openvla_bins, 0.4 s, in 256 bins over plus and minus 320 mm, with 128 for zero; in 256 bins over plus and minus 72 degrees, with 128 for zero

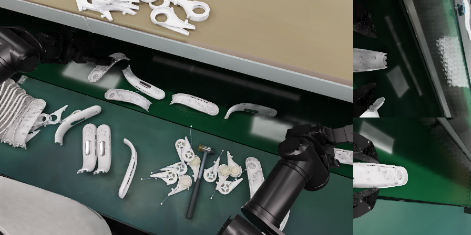R 550 128 721, 77 31 56, -7 92 -40, 49. L -282 -272 870, 58 -20 79, 66 69 -30, 85. Camera 759, 0 -40 -91

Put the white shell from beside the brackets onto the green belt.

128 130 132 128 128 128 107 128 128 128 128 128 128 235
